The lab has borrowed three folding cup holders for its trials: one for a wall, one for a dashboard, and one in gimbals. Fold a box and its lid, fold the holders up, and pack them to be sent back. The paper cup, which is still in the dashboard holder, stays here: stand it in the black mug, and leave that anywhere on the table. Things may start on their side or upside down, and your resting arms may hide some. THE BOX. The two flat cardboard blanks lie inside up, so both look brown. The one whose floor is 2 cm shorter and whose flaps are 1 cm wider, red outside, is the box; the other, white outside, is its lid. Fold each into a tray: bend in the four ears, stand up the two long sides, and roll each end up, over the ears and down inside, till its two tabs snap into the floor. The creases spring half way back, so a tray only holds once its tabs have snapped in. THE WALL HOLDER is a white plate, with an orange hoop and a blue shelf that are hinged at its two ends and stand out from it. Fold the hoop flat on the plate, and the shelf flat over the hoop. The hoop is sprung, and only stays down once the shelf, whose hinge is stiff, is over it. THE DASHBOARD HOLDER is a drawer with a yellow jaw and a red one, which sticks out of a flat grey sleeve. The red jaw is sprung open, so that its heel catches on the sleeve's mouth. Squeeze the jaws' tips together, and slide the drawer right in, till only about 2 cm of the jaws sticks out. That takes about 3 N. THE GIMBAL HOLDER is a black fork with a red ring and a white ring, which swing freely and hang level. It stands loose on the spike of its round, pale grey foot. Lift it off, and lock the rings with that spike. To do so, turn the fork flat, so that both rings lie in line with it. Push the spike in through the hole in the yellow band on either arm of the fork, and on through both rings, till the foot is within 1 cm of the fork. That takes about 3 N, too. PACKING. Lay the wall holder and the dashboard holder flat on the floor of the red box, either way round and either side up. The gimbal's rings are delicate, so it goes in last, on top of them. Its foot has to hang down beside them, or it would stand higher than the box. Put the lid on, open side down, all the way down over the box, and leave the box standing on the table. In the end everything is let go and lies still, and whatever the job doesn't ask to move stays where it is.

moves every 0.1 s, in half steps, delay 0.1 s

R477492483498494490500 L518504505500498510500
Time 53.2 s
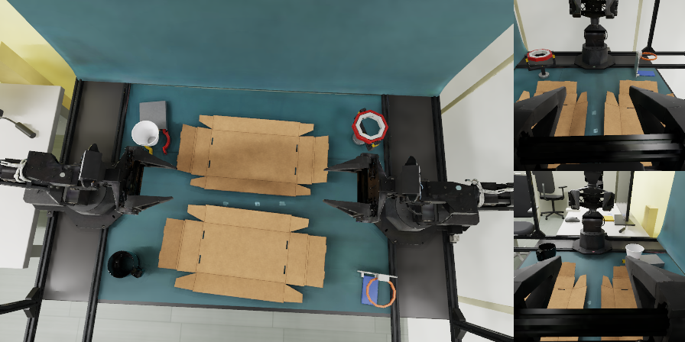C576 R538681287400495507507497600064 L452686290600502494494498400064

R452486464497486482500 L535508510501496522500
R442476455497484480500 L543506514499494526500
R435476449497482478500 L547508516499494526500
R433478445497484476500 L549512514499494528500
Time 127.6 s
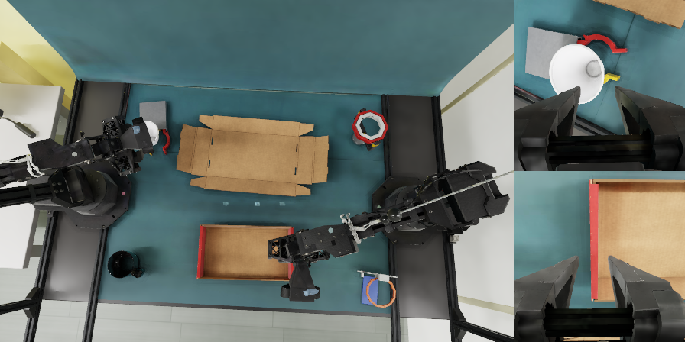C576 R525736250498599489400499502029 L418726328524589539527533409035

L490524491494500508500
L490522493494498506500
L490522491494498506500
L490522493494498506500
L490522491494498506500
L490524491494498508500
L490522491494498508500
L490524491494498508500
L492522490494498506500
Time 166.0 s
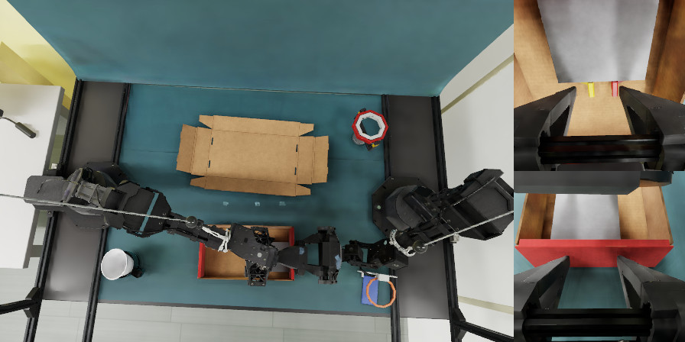C576 R528746250417556503503499600047 L498751250486599501494501400043

R520446503498502494500 L477364487503496482493
R514446499498500494500 L445372475509492470493
R508426494 L414384464510494461488
R506410492 L396400459508498460492
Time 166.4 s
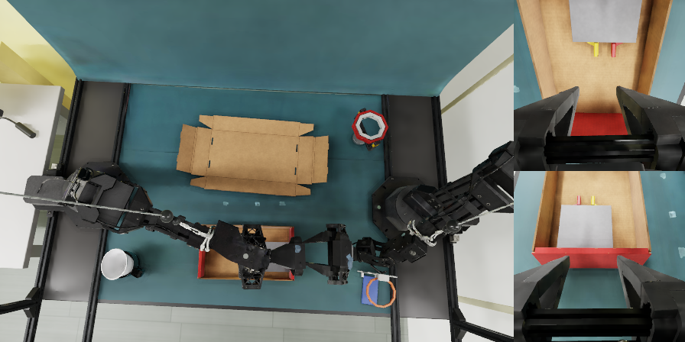C576 R532732251418557503502498600047 L493729249496600505499505400035

R511436485490492498500 L401426475506500466488
R517470479484484501500 L412446494503500472492
R521492475482478503500 L418460506503498476500
R517508485490482500500 L446472507501500482500
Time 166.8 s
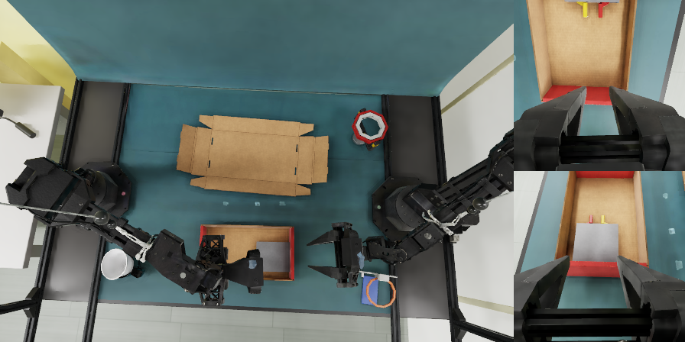C576 R534720248416555494496505600047 L477717245516598508501508400023

R519512487492482498500 L442480507499502482492
R523510485492478498500 L430488511499502482492
R527508481488474499500 L418486512499502478500
R521512485492480496500 L440492507499502486500
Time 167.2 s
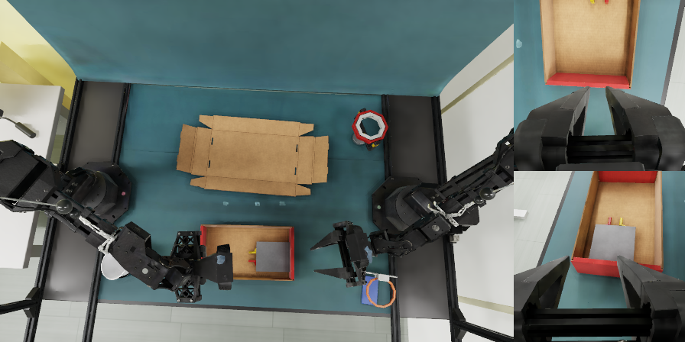C576 R536718246416551481485512598047 L466714247527596508502507400015

R523514485494480496500 L441502513499504486494
R529512481492476494500 L433512523497504486494
R533512480492472494500 L421512524497506482500
R525514487494480494500 L443510515497506488500
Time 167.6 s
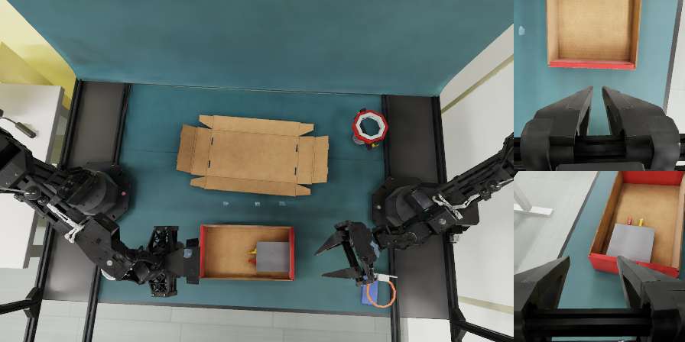C576 R540716243419548467472518594047 L455713249537593505502505400008

R527514485498478492500 L447522517498506490493
R533514482500474490500 L441532527498506490493
R537514480497472488500 L429538530495508488500
R527516487498480490500 L449528519500508492500
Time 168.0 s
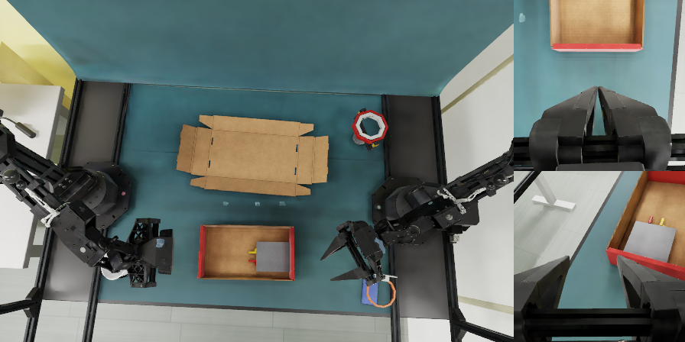C576 R544715240425547455460522589047 L445716253544590500499501400000

R535514482499474484500 L475518511
R547514478499466478500 L492514506
R551510477507460474500 L496512502
R547504478511460473500 L496512502
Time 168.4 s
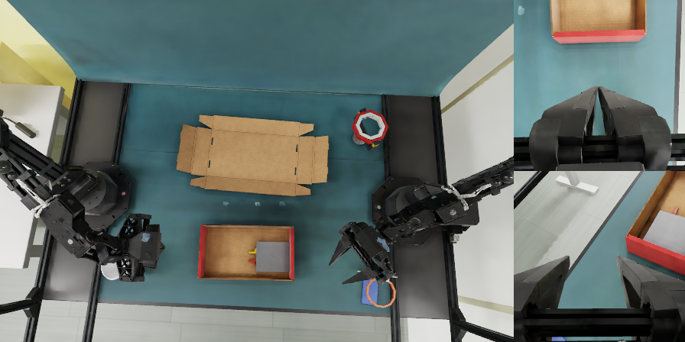C576 R551715238437552443447525581047 L441717255547588498496500400000

R543502480515462473500 L496510500
R539504482517466473500 L496510500
R527508487513476477500 L496510502
R522506491513480479500 L496510502
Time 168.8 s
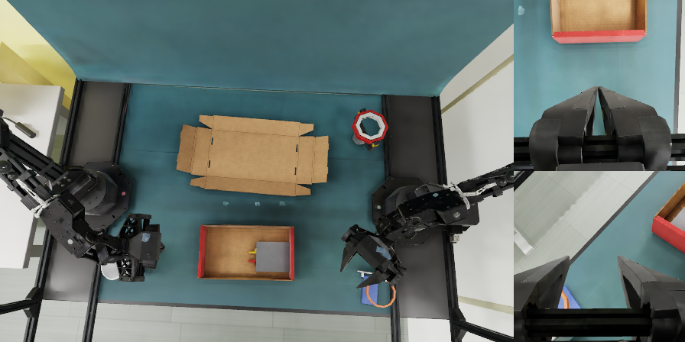C576 R558715235457564437434525571047 L441717255547588498496500400000

R520506491513480479500 L496510502
R520506491513480479500 L496512502
R514506491507486484500 L496512502
R514504491509486484500 L498510500
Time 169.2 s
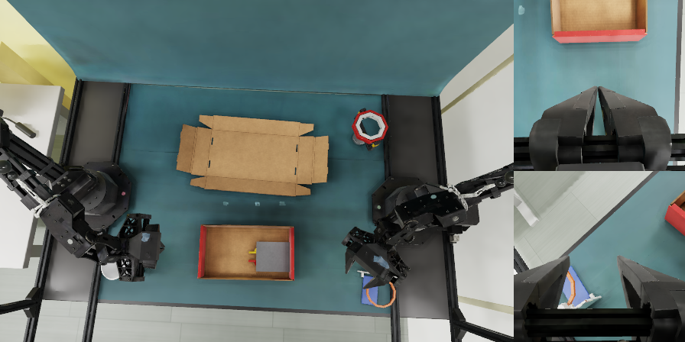C576 R561715234470573438429526565047 L440718255547588498496500400000

R518506491513484481500 L498510500
R520506491515482479500 L498510500
R517506489511486483500 L498510500
R511504489505492488500 L498510500
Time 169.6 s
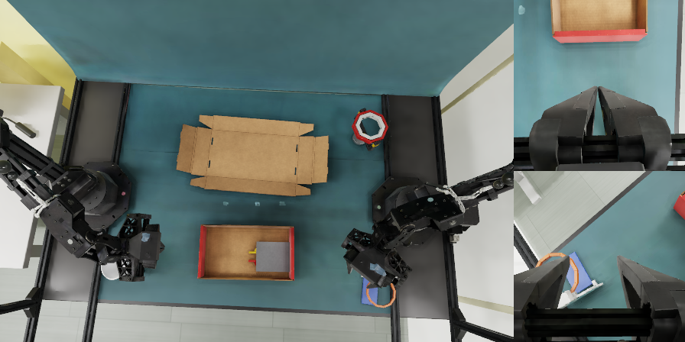C576 R563715234480579442426526562047 L440718255547588498496500400000

R508504492502496492500 L498510500
R506506492500496494500 L498506500
R506506492500498494500 L498506500
R505504490498498494500 L498504500
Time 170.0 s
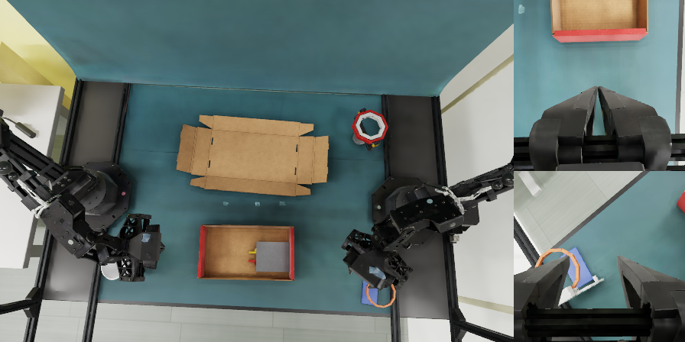C576 R563715234482581444425526561047 L440718255547588499496501400000

R505506490498498494500 L498506500
R505504490498498494500 L498504500
R506506492500498494500 L498506500
R505506490500496494500 L500504500
R506506492500496494500 L500506502
R508506492500498494500 L500504502
R507506490498498494500 L498506502
R505504490498496494500 L498504500
R515506489509488486500 L498506500
R526506491519478477500 L500506502
R531506488527472473500 L500504502
R532506490529470473500 L498504500
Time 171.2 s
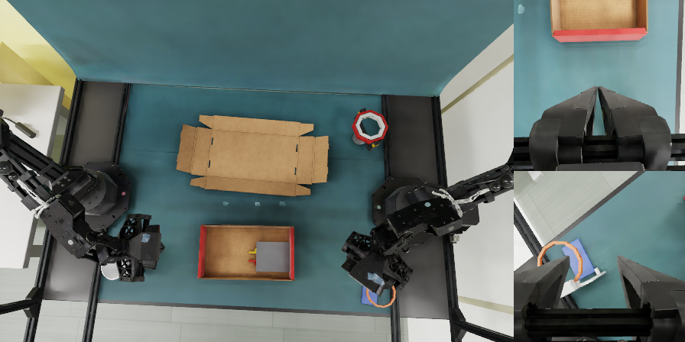C576 R565715234490585449423526558047 L440718255547588499496501400000

R530506491531470474500 L500504502
R530504493533470476500 L500504502
R530504493535472476500 L500504502
R528504495535472478500 L498506500
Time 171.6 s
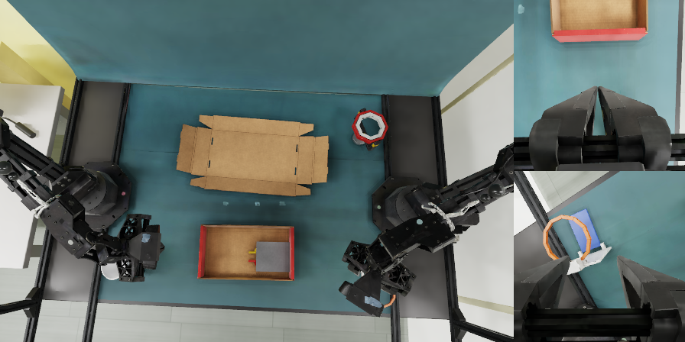C576 R570716234509594466417526550047 L440718255547588499496501400000

R526504497537472480500 L500504500
R528504497537474480500 L500504502
R528504497539474482500
R526504499539476484500
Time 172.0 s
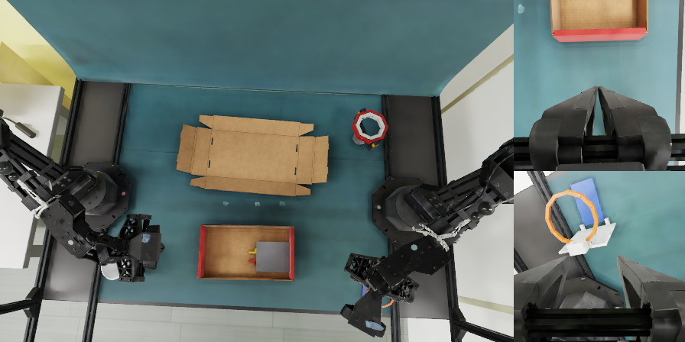C576 R573716234522597489413524543047 L440718255547588499496501400000

R526504499539476486500 L498504500
R524504499541476488500 L498504500
R524504499544476490500
R524502499544478490500
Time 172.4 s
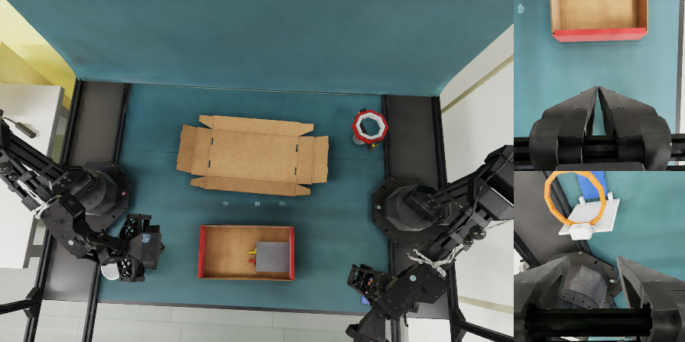C576 R576716234527595516409520536047 L440718255547588499496501400000

R524502501544480492500
R522502503544480494500
R522502503546480496500
R520500503546480496500
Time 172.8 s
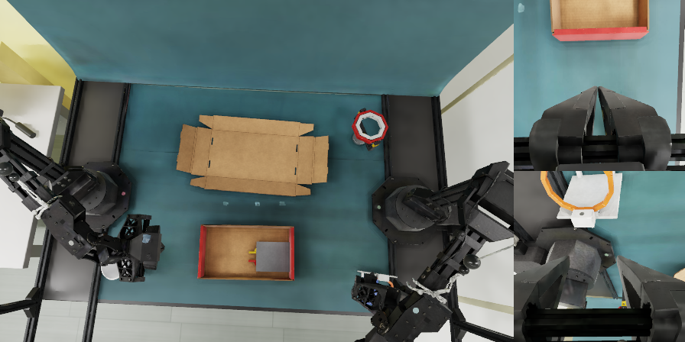C576 R579717235526587542406514530047 L440719255546589499496501400000

R520500503546482498500
R520500503546482500500
R520498503546482502500
R520498503548482502500
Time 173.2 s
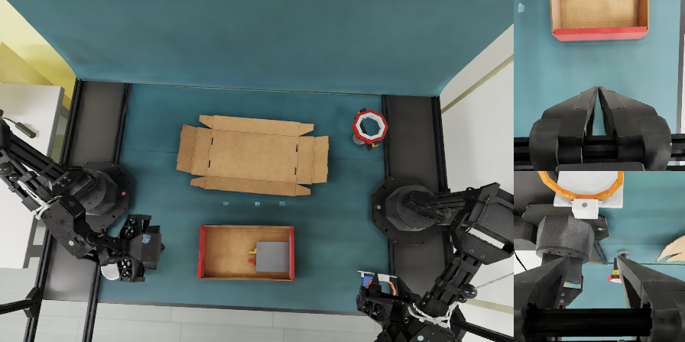C576 R581717235520573565403507522047 L440719255546589499496501400000

R518498501548484504500
R518498503548486504500
R514506503532490502500
R510514502518494501500
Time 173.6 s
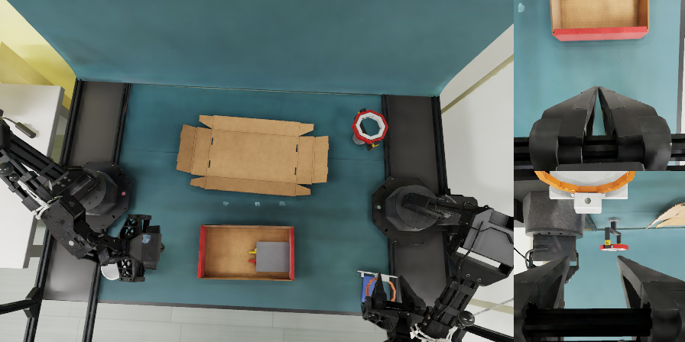C576 R583718236512555582401500515047 L440719255546589499496501400000

R506516502510498500500
R506516504508500498500
R508516506506500498500
R508516506506500498500
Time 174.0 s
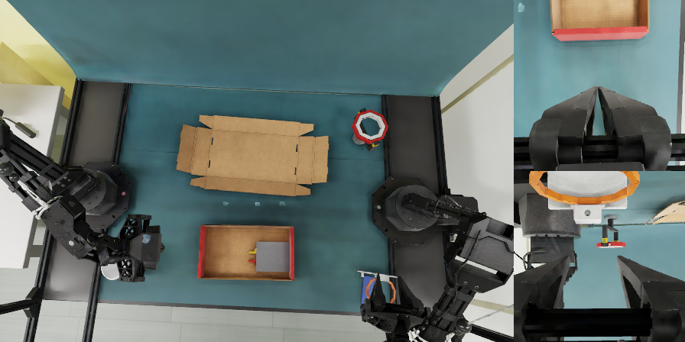C576 R583721235511553584401499513047 L440719255546589499496501400000

R508516508508500498500
R510512507508500498500
R510506509508500498500
R510502509508500498500
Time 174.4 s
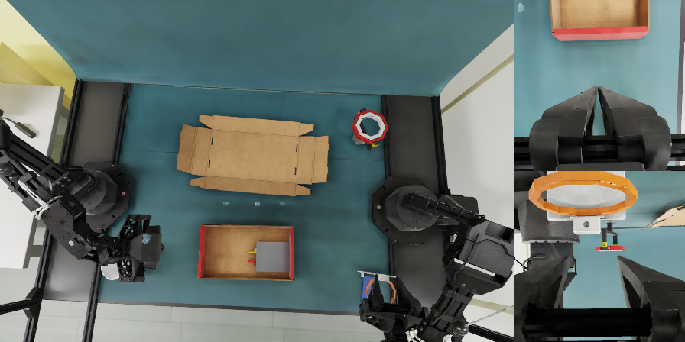C576 R583723235510553584401498513047 L440719255546589499496501400000

R510500509508500498500
R510500507508500498500
R510500507508500498500
R510500507508500498500
R510500507508500498500
R510500507508500498500
R510500507508500498500
R510498507508500498500
R510500507508500498500
R510498507508500498500
R510498507508500498500
R515510513508502498500
R519520515508506498500
R521524517508506496500
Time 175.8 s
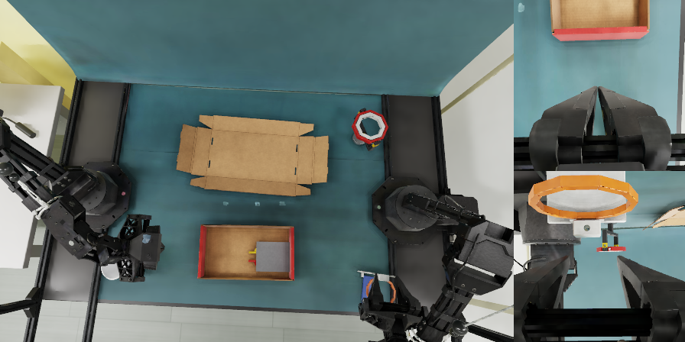C576 R583725235511553584401498514047 L440719255546589499496501400000

R519518517508506496500
R515516513508504498500
R511516511508502498500
R508512510508500498500
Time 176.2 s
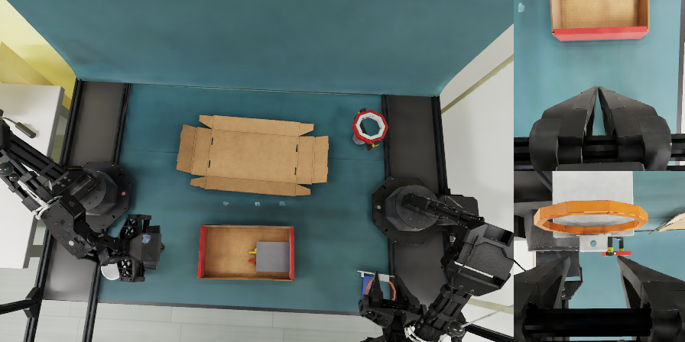C576 R585728236513553584401498516047 L440719255546589499496501400000

R511512511508500496500
R509514512508502498500
R508510510508502498500
R508506510508502498500
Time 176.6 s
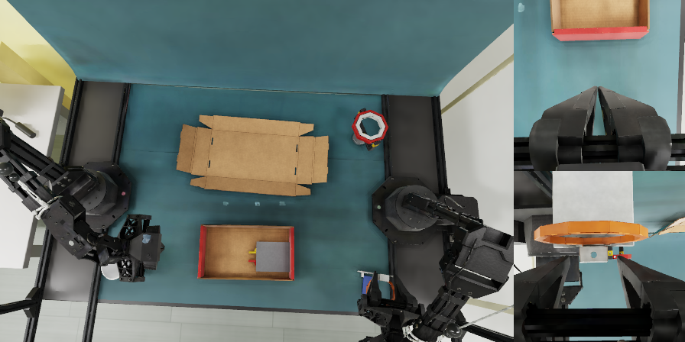C576 R585731236513553584401498516047 L440719255546589499496501400000

R511502511508500496500
R511500511508502498500
R509498512508502498500
R509498512508500498500
R509498512508500496500
R508498510508502498500
R511498511508502498500
R509498512508500496500
R508498510508500496500
R509498512508500498500
R509498512508500498500
R510498509508500496500
R508498510508502496460
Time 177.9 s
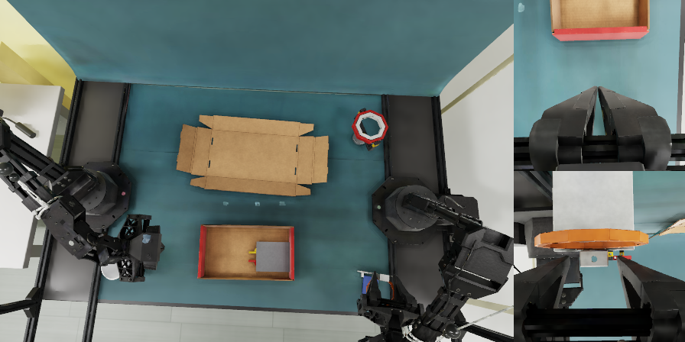C576 R585731236513553584401498516047 L440719255546589499496501400000

R508498510508502498460
R509498512508500498467
R509498512508500496475
R510498509508500496475
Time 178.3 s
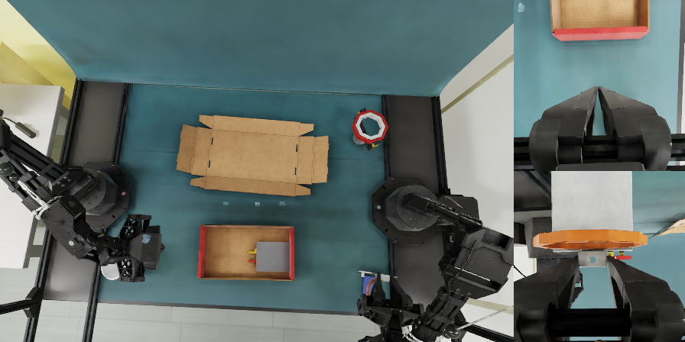C576 R585731236513553584401498517026 L440719255546589499496501400000

R510498509508502498475
R508498510508500498490
R508498510508500498490
R508498510508500496490
R509498512508502496490
R509498512508502498490
R508498510508500498490
R508498510508500498490
R508498510508500496490
R508498510508502496490
R509498512508502496490
R509498512508500498490
R508498510508500498490
R508498510508500498490
R508498510508502496490
R508498510508502496490
R511468511508500498490
R508438510508500498490
R496442500492506504490
R484460491479510511490
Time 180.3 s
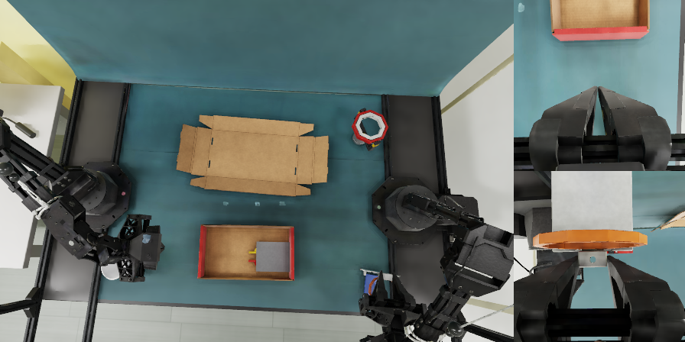C576 R585727236513553584402498517026 L440719255546589499496501400000

R471476487471514517490
R467480486469516520490
R463482486467516522490
R461484486469518522490
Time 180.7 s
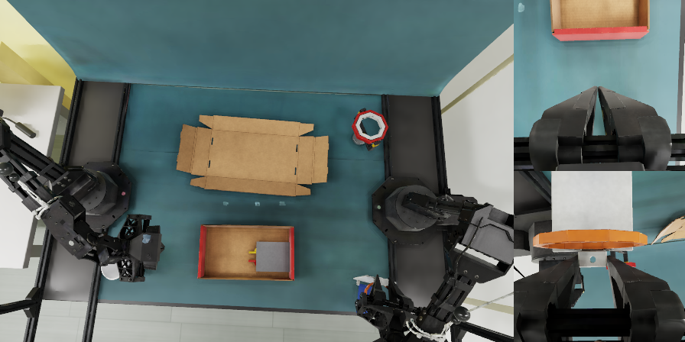C576 R580723234513568572404492525026 L440719255546589499496501400000

R457484484469520522490
R455484484471520521490
R453484486471520521490
R451486486471522521490
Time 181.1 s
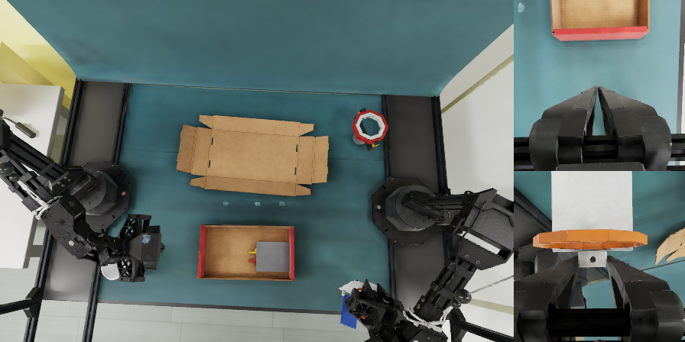C576 R571721231510582556409485538026 L440719255546589499496501400000

R445486489471524523490
R441486489473524523490
R439488491473526523490
R438488493475526523490
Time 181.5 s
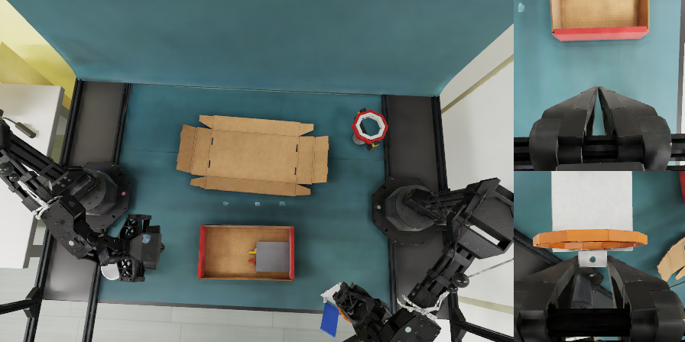C576 R561720228504592539418481554026 L440719255546589499496501400000

R434490495475526523490
R432490497475526523490
R426492502475528523490
R422492504477530523490
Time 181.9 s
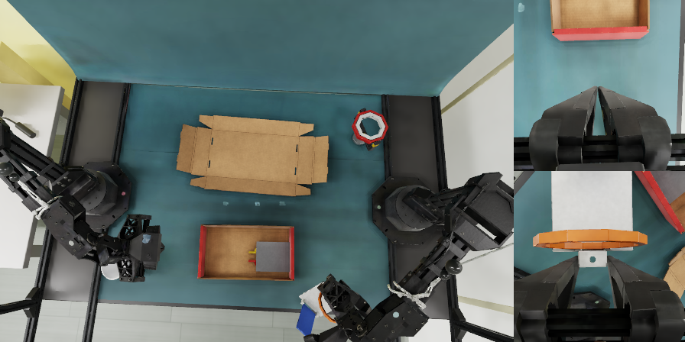C576 R548719228496597525430479569026 L440719255546589499496501400000

R420494508477530523490
R418496510477530523490
R446496507487520515490
R446500509487520513490
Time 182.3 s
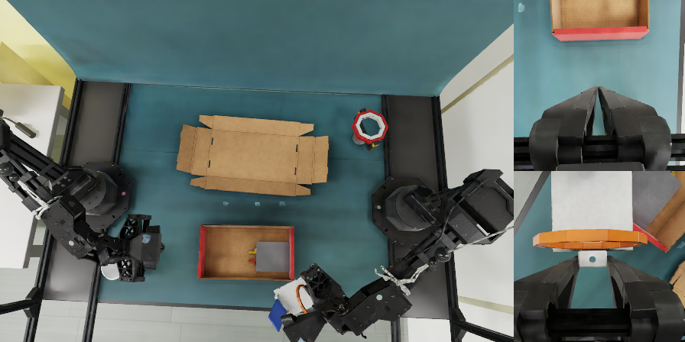C576 R534719230485598513447481582026 L440719255546589499496501400000

R438506511487524515490
R446506511489520513490
R443506519489522513490
R435508519487524513490
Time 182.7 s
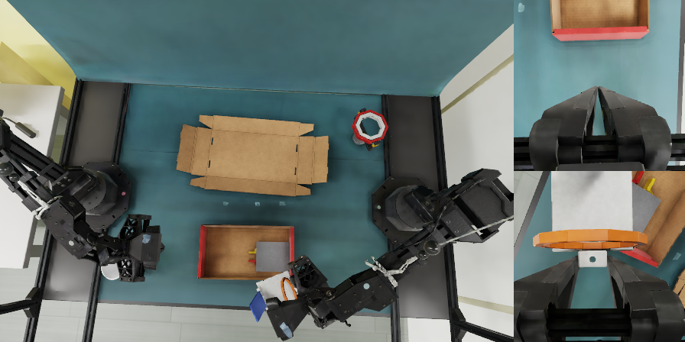C576 R525719232478597508459483590026 L440719255546589499496501400000

R443508517487522513490
R439510523487522513490
R435512525487524513490
R441512523489522511490
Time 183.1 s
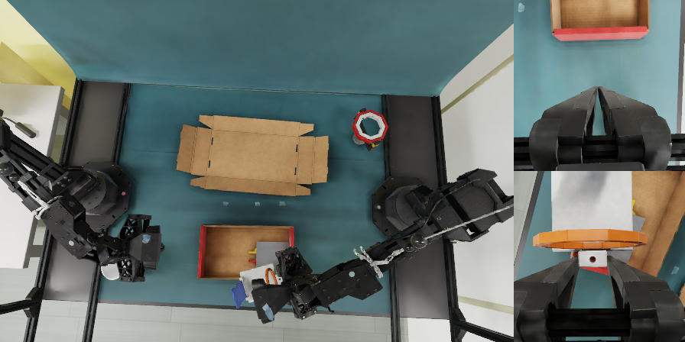C576 R514720236471596504472488595026 L440719255546589499496501400000

R437512531489522513490
R436512533487524515490
R437514531489522513490
R438514537489522513490
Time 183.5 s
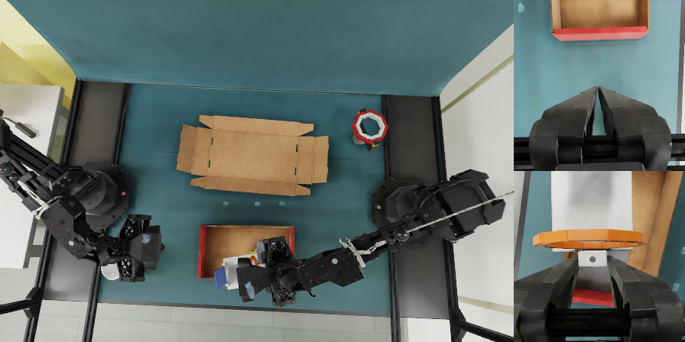C576 R503723242463593502486493599026 L440719255546589499496501400000

R442514535489522513490
R446514533491520510490
R455510528492516508490
R475518513494508506490
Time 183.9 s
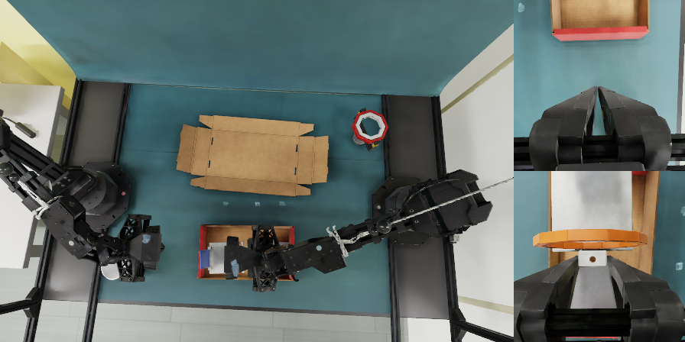C576 R493726249457590501499498600026 L440719255546589499496501400000

R488520505496504502490
R498524498
R504528498
R506528498
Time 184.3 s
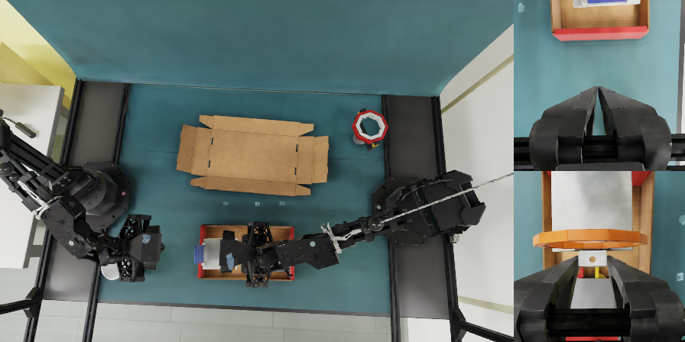C576 R490728250455589501501500600026 L440719255546589499496501400000

R506526500
R506526500
R508526500
R508520500
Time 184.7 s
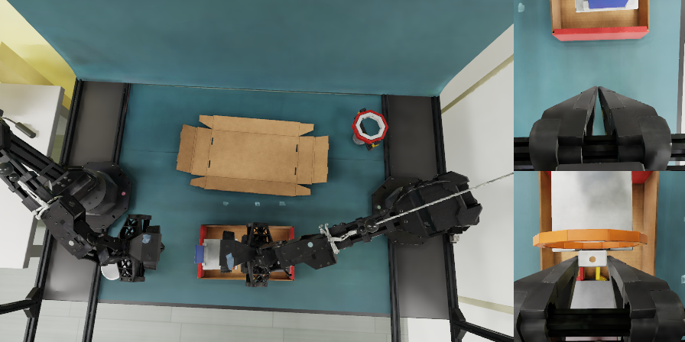C576 R489731250455589500501500600026 L440719255546589499496501400000

R506514500
R508510500
R506508500
R506508500
R508510500
R506508500
R508508500
R508508500
R508508500
R508508500
R508508500
R506508500
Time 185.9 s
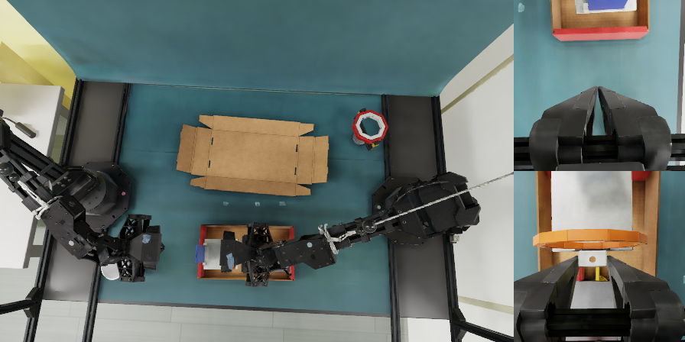C576 R490732250455589501502500600026 L440719255546589499496501400000

R504504500
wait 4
R502504498
R502504498
hold
hold
hold
R500530500500500504490
R498560500498500506490
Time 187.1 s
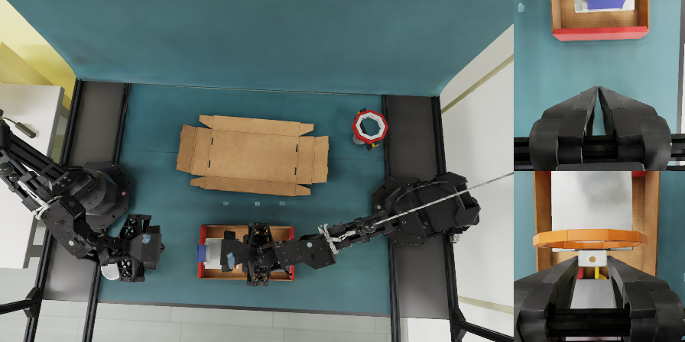C576 R490734250456590501502500600026 L440719255546589499496501400000

R500562500
R500562502500500506490
R496564504498500510490
R494560502500498506490
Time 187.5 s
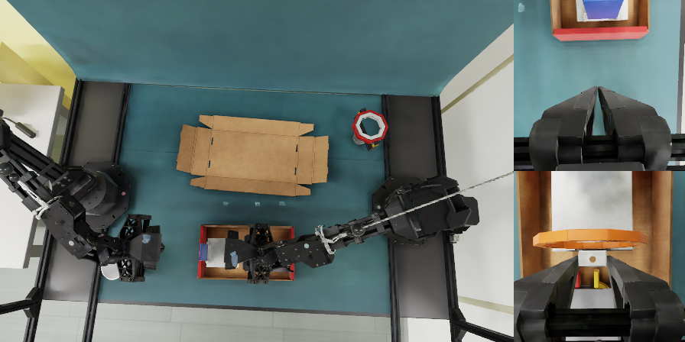C576 R490745251453588500504501600026 L440719255546589499496501400000

R492550500
R490532500
R488522501
R490510502500500502525
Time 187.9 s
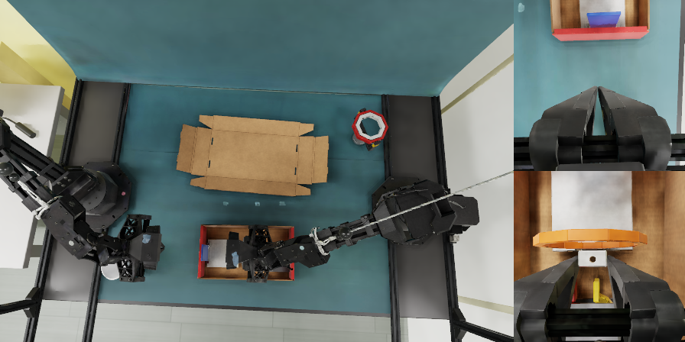C576 R489754250452588500503501600026 L440719255546589499496501400000

R492500502500502502525
R492496502500502502520
R492494502
R492492500
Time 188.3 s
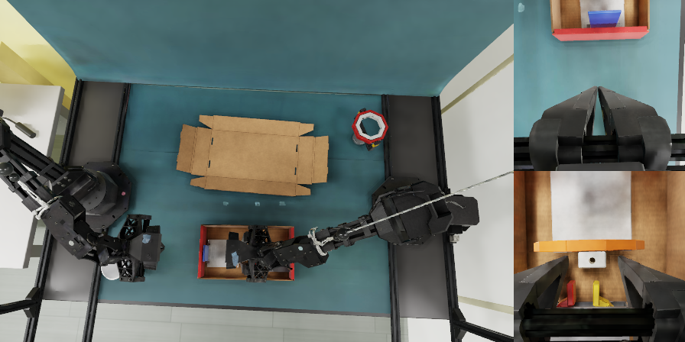C576 R489755250452587500503501600049 L440719255546589499496501400000

R492492500
R492492500
R492494500
R492492500
R494470502
R494446502
R506420500500498500500
R518406497500498496500
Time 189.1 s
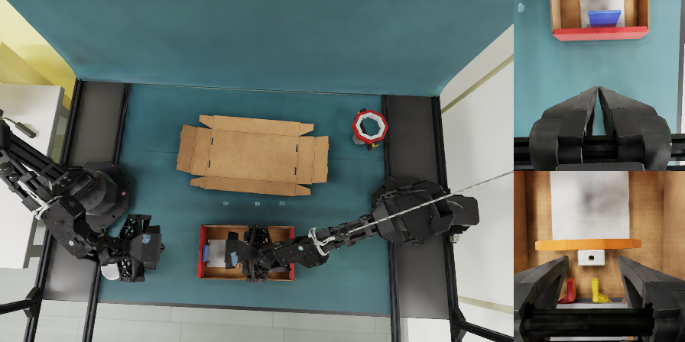C576 R490752251453588501503500600049 L440719255546589499496501400000

R518422495
R522424493500498496500
R528418491500498492500
R521428487
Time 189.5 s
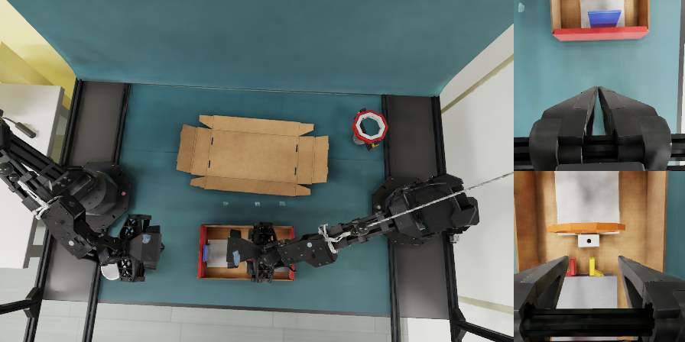C576 R493742252457590502504500600049 L440719255546589499496501400000

R509452488518456499500
R502472490536414502500
R498478490544392502500
R496480492546390502500
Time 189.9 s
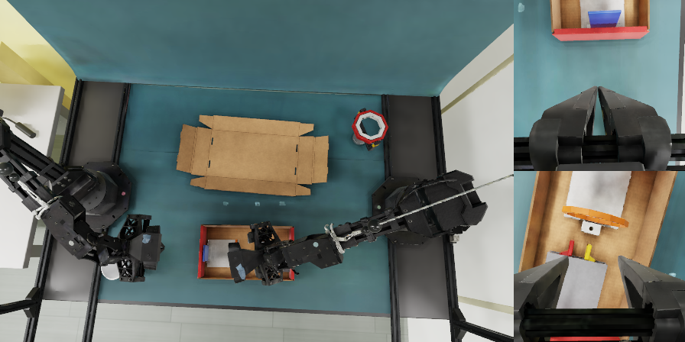C576 R497736251460592502470485594049 L440719255546589499496501400000

R496482490540400504500 L530502491496498498500
R496482490536410504500 L557504479492498496500
R496482490528426503500 L567500477492496494500
R498484490528430503500 L555526487496496500500
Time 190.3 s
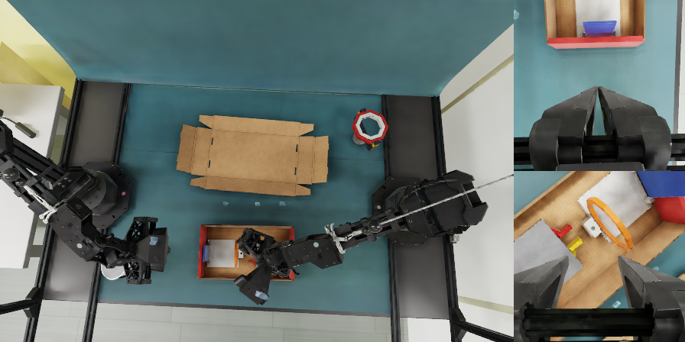C576 R496735251460592502422465551049 L445720253547588498497499400000

R500484492530426503500 L542550498502498506500
R498484490530428503500 L534560504504498510500
R498484492534416502500 L530564505502498506500
R498484492542400502500 L528564501
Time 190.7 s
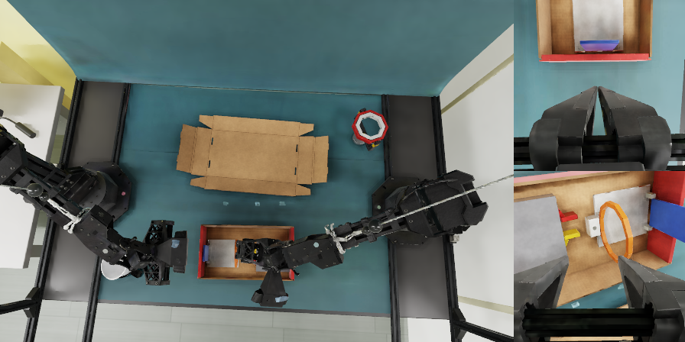C576 R497735251460592502408460502049 L452729252544590500498501400000

R500484490544392502500 L518542501
R500486490546390502500 L506520504
R500486492546390502500 L502504504
R500488492546390502500 L500500504
